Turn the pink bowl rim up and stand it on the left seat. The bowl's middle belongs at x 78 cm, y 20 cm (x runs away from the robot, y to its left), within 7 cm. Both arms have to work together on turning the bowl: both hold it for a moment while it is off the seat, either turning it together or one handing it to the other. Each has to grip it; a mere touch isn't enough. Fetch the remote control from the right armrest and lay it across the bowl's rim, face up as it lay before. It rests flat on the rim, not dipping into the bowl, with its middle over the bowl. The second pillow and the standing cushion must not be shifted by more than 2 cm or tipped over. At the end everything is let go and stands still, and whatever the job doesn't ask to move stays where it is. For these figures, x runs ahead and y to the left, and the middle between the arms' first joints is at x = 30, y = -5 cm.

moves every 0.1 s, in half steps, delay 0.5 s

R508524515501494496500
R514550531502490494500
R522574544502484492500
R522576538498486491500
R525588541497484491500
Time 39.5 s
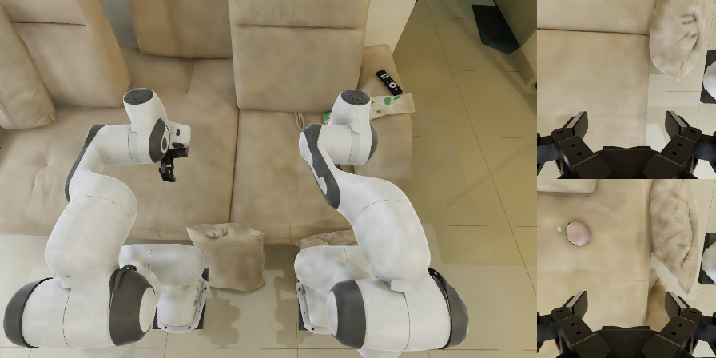C562 R552720383500600497501497400085e552634266 L425722383501600497501497400085e427634267

R528592546495482488500
R533596551497480489500
R528582540497484491500
R530584540497484491500
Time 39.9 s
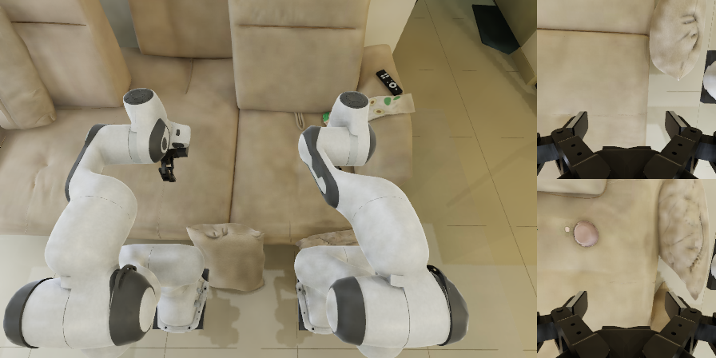C562 R553723386501600501504501400085e552633268 L425722383501600497501497400085e427634267

R533586543497482489500
R535594550498480487500
R530580540497484491500
R528586540497482491500
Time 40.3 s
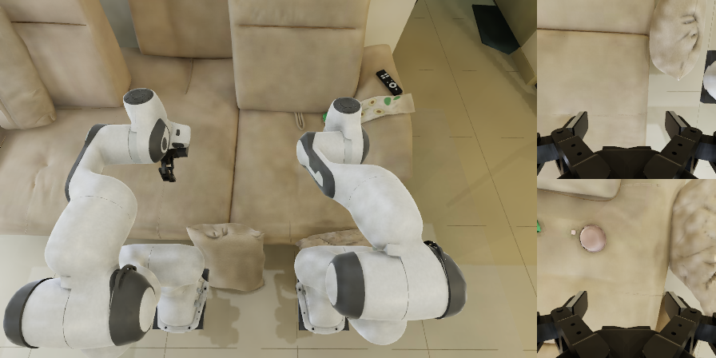C562 R555733392505600503511502401085e552629278 L425722383501600497501497400085e427634267

R530588546497482491500
R532592553499480489500
R528578546497484491500
R528584548497484491500
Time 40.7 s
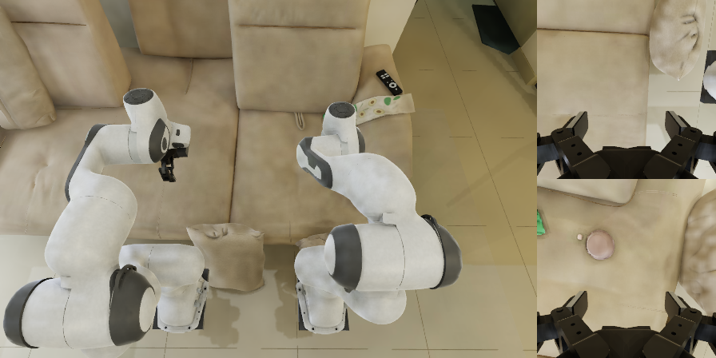C562 R558743398509599504518503402085e552627289 L425722383501600497501497400085e427634267

R528586554497482491500
R529590559499482489500
R524582551498486491500
R522578546498490493500
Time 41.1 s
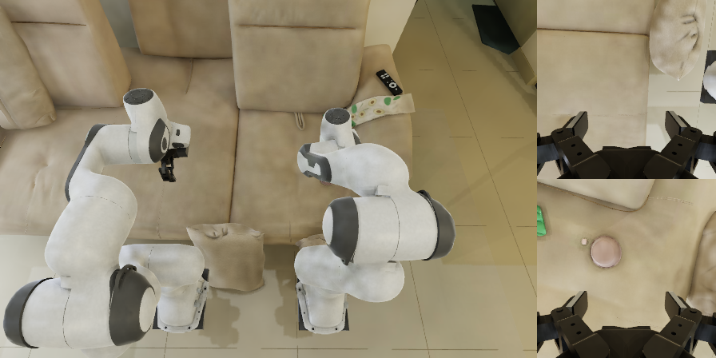C562 R561753403513599507525503403085e552626301 L425722383501600497501497400085e427634267

R519570541498492493500
R518562539500492494500
R515556534500494494500
R514550529499496496500
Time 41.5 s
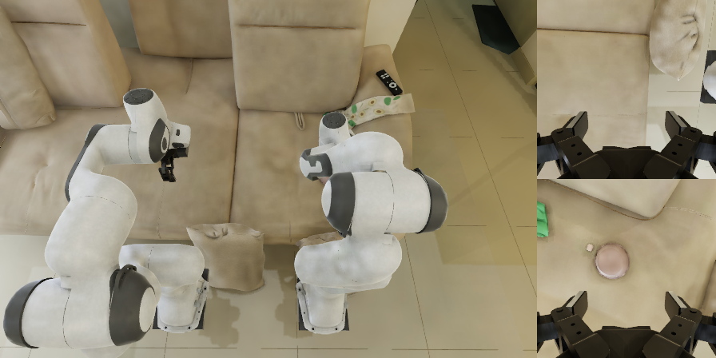C562 R565762409517598508534502406085e553627314 L425722383501600497501497400085e427634267

R512546524499496498500
R510542524
R510540522501498498500
R511538520501498496500
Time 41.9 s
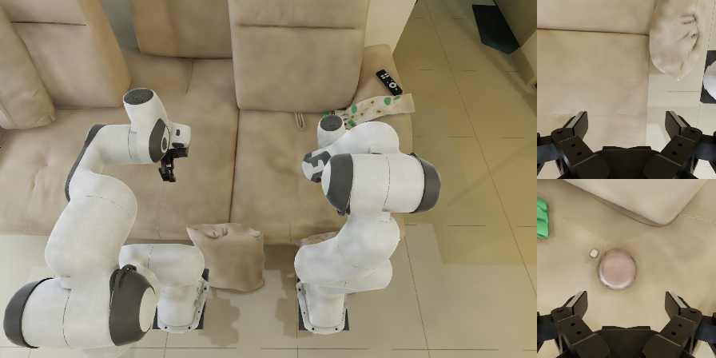C562 R567769414520598509539501408085e554629324 L425722383501600497501497400085e427634267

R511538520501498496500
R508534517
R504530514
R503526511
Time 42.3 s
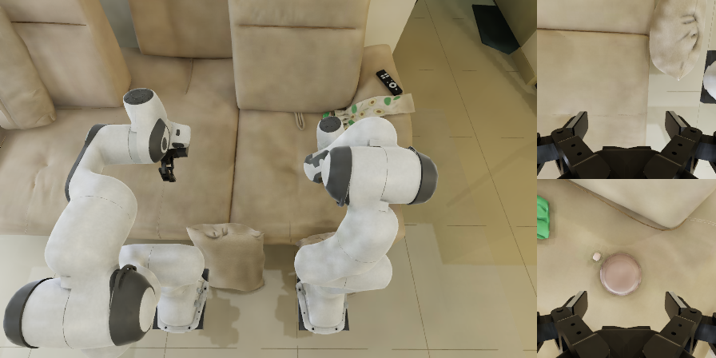C562 R568773416520597510542501409085e555631330 L425722383501600497501497400085e427634267

R501524511
R502522509
R502522509
R502520507
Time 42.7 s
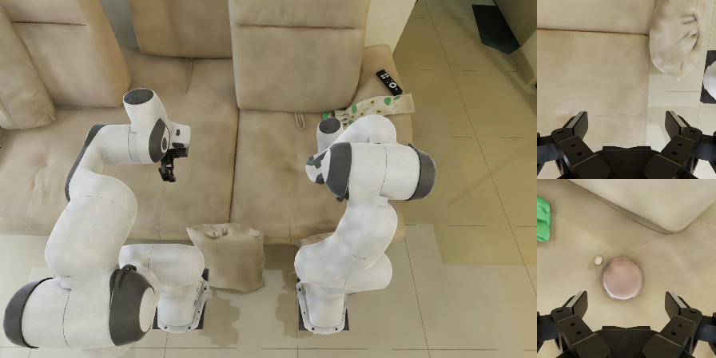C562 R569775418521597511543501410085e555632332 L425722383501600497501497400085e427634267

R500516506
R501510504
hold
R499496502
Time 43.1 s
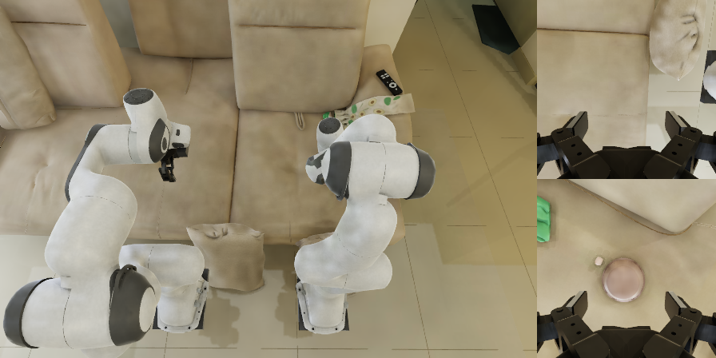C562 R569776418522597511543501410085e556633333 L425722383501600497501497400085e427634267

R498492499
R499492498
R499494496
R499494496
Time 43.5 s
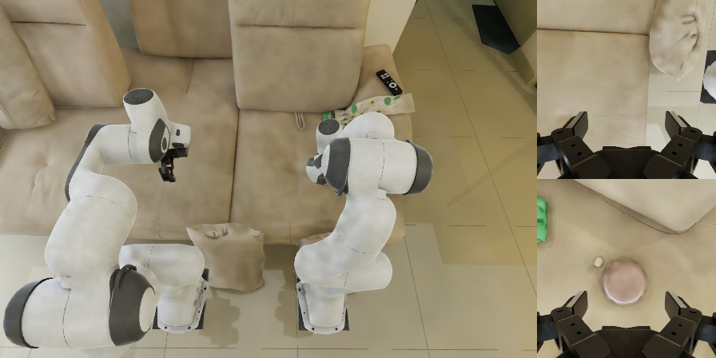C562 R569779419522597510542500409085e556634336 L425722383501600497501497400085e427634267

R499494496
R499494496
R499494496
R499494496
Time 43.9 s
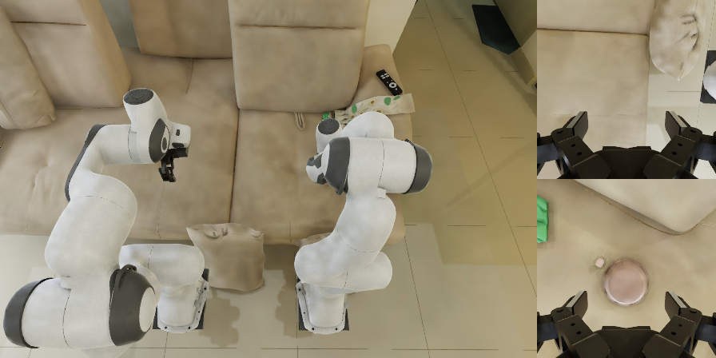C562 R569779420522597511543500410085e556634337 L425722383501600497501497400085e427634267

R501494496
R501494496
R502494494
R500496494
R500498494
R498500491
R500500494
R499500496
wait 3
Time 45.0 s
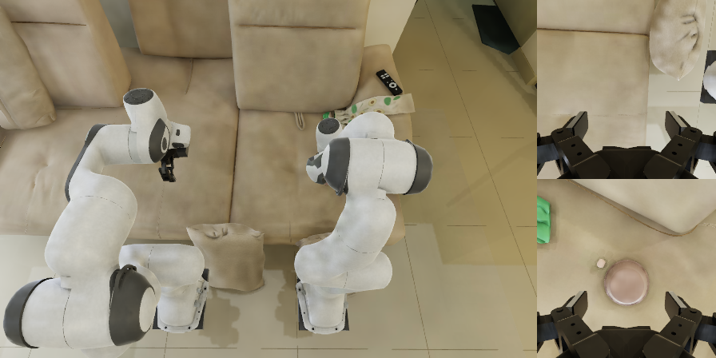C562 R569778420522597511543501410085e556634336 L425722383501600497501497400085e427634267

R502520501
R503540503
R505560504
R505578510
R504590514
R503590520
R503582524
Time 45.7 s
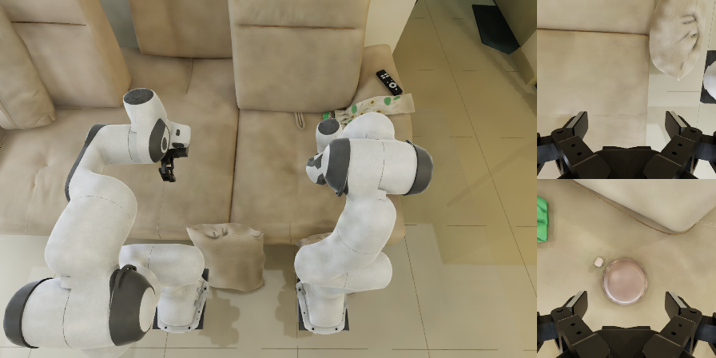C562 R569779419522597511543500409085e556634336 L425722383501600497501497400085e427634267

R504562530
R503554532
R501548532
R502546530
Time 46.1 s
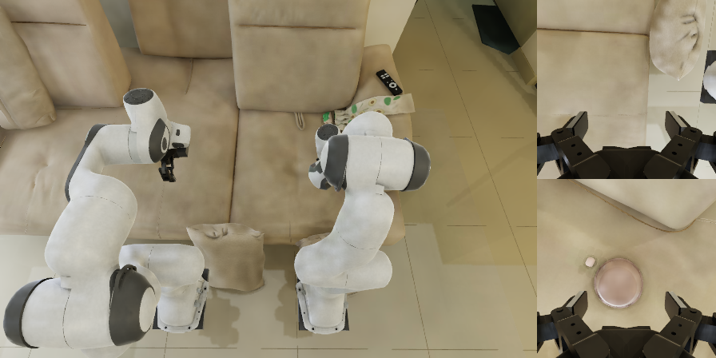C562 R570784417523597510542499409085e556636340 L425722383501600497501497400085e427634267

R502548528
R503550526
R503550526
R501546525
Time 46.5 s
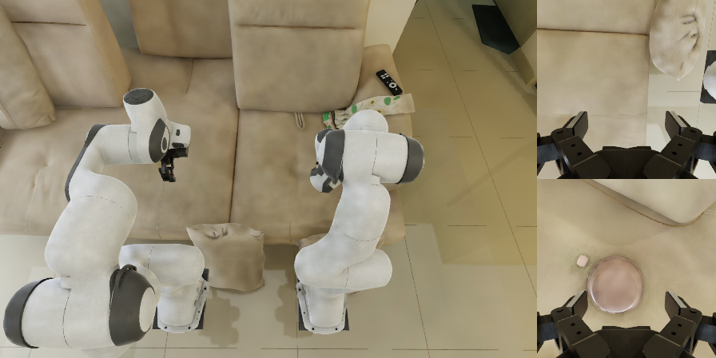C562 R571791417523597509542499409085e556639346 L425722383501600497501497400085e427634267

R501540525
R501536525
R501532525
R501530525
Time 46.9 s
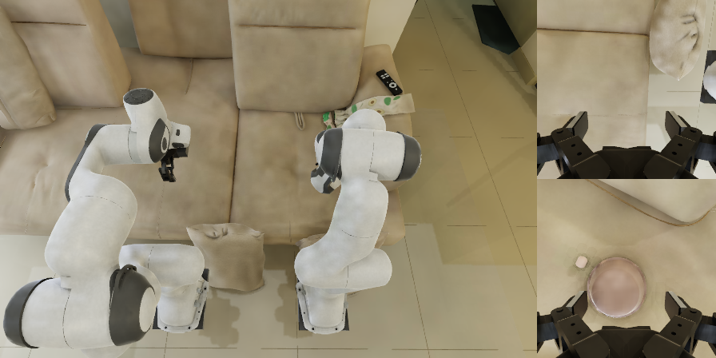C562 R571793417523597510542499409085e556641348 L425722383501600497501497400085e427634267

R499528523
R501528519
R501526511
R499520504
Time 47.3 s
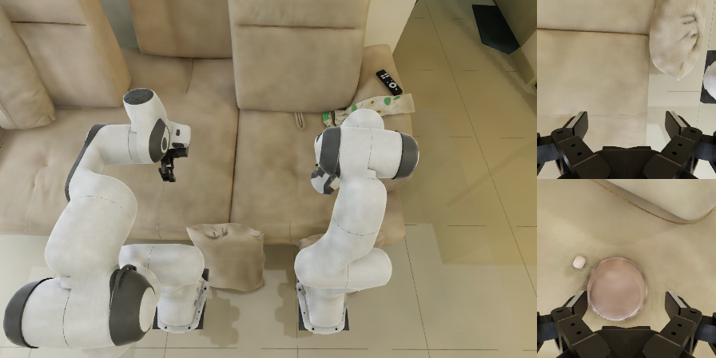C562 R571795417523597509542499409085e555642350 L425722383501600497501497400085e427634267

R500510500
hold
R501492498
R501488498
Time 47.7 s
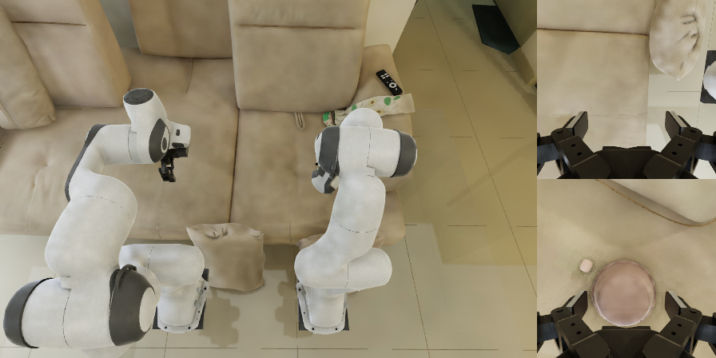C562 R571797420522597511542501409085e556644352 L425722383501600497501497400085e427634267

R499488496
R499490496
R499490496
R499490496
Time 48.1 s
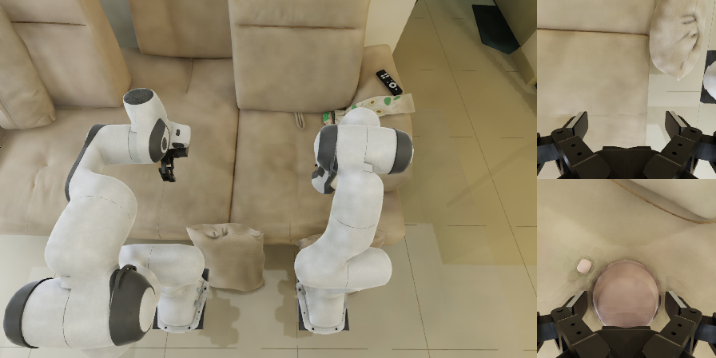C562 R571800421522597510543500410085e556646355 L425722383501600497501497400085e427634267

R499490496
R499490496
R500492494
R498496491
R499500489
R501500490
R502500494
hold
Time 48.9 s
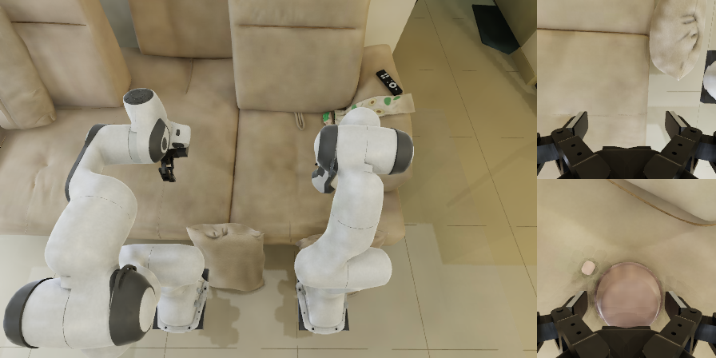C562 R571799422522597511543501410085e555646354 L425722383501600497501497400085e427634267

hold
hold
R502500501498498499460
R502500501498498499460
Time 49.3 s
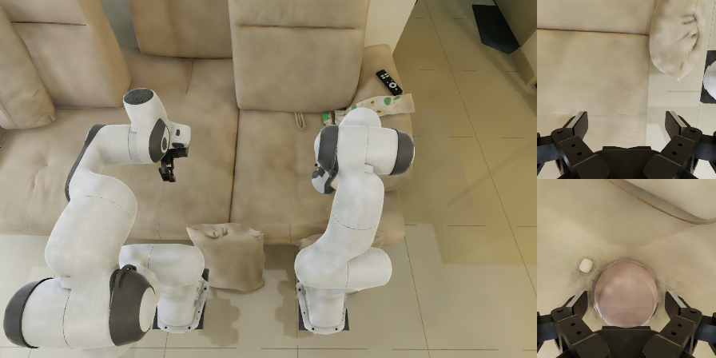C562 R571799421522597511543501410085e555645354 L425722383501600497501497400085e427634267

R501500502498498499460
R499502502500498500460
R498504501500498500460
R498504501499498502460
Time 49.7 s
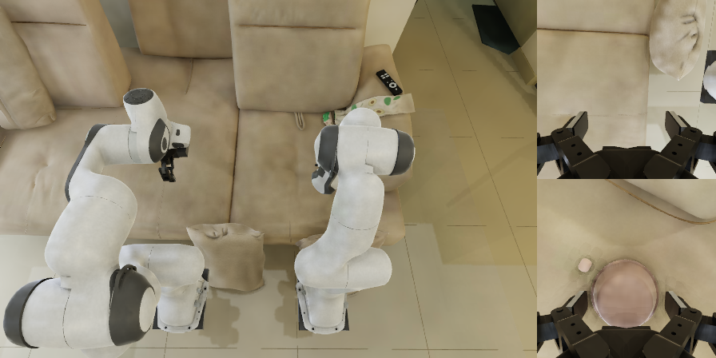C562 R571798420522597511542500409084e556645354 L425722383501600497501497400085e427634267

R498504501
R498504501
R499504502
R501504502
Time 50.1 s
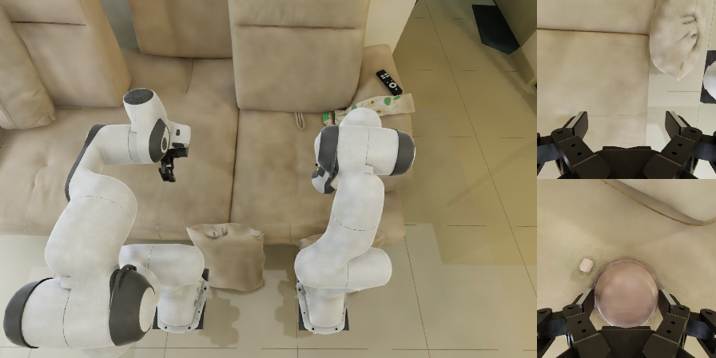C562 R571798420522597510542500409070e555645353 L425722383501600497501497400085e427634267

R501504502
R501504502
R493474502498502506490 L518502510494488492500
R482446503497502510490 L534504518488476484500
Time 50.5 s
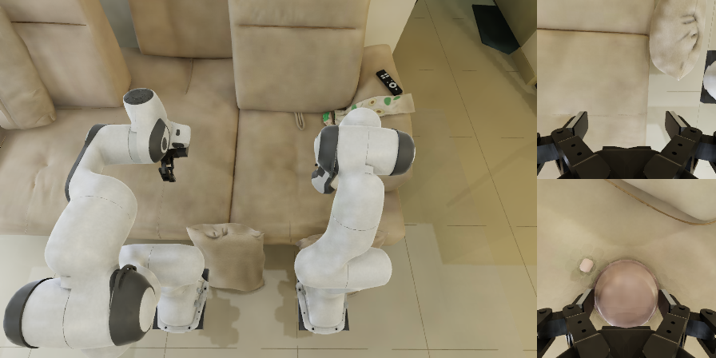C562 R571798420522597510543500410070e556645353 L425722383501600497501497400085e427634267

R485442502497502510490 L536504519486476483500
R477424499496502513490 L546508526479470479493
R469418491492504519490 L555510531474464476493
R450420485490506528490 L564510536471458471491
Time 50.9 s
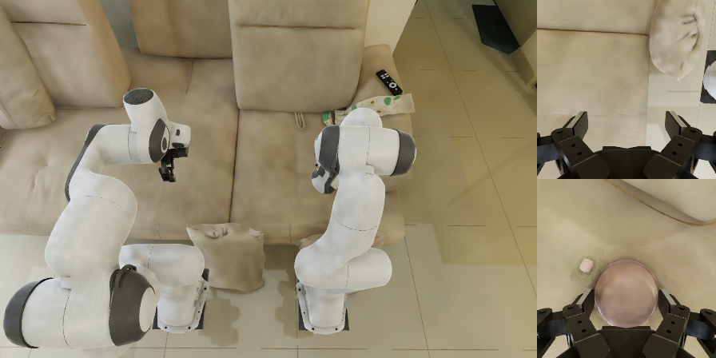C562 R571798420522597510543500410070e556645353 L425722383501600497502497400085e427633268

R440424484488506534490 L570510539469456470500
R434430484487506538490 L569510541469456470493
R432438484486506540490 L571510542467456469500
R431444488484506541460 L571508542467456469493
